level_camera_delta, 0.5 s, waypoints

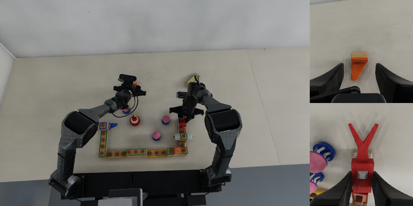R 147 963 325, -14 94 -30, 99 15 -1, 31. L -111 962 513, 13 71 69, 98 0 -19, 51. Camera 1013, 1 92 40, 100 -1 0

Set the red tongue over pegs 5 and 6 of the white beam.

R496504497499500501469 L500500500500500500501
